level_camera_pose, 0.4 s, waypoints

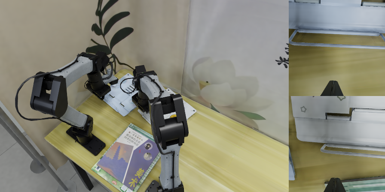R -4 809 607, -4 99 16, 67 14 -73, 1. L -207 801 677, 5 100 5, 75 0 -66, 0. Camera 896, 0 76 65, 100 0 0
R499702402496599516567514427001 L448700419505600505575500434000

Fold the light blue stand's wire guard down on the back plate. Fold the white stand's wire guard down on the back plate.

R502701396503600506565502424000 L448702418504600503572499431000
